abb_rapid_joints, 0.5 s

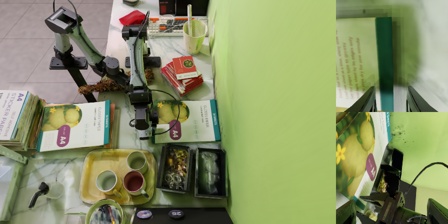R joints 58 114 48 55 -3 -95, 263 236 109, 47 86 -20, 2 21 98, 71. L joints 4 116 81 -44 -10 5, 414 272 26, 17 19 -97, 3 -98 -19, 32. Camera 828 345 1014, -45 0 -89, 0 100 0
T_ROB_R: MoveAbsJ [58.5,113.9,47.5,55.3,-2.7,-95.4], vmax, fine, tool0;
T_ROB_R: g_MoveTo 71.2;
T_ROB_L: MoveAbsJ [4.3,116.4,81.2,-44.0,-10.3,4.6], vmax, fine, tool0;
T_ROB_L: g_MoveTo 31.7;

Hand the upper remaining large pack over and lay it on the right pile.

T_ROB_R: MoveAbsJ [59.0,115.1,47.7,55.8,-2.1,-96.0], vmax, fine, tool0;
T_ROB_R: g_MoveTo 71.6;
T_ROB_L: MoveAbsJ [4.6,117.4,80.7,-49.3,-11.2,4.9], vmax, fine, tool0;
T_ROB_L: g_MoveTo 31.2;
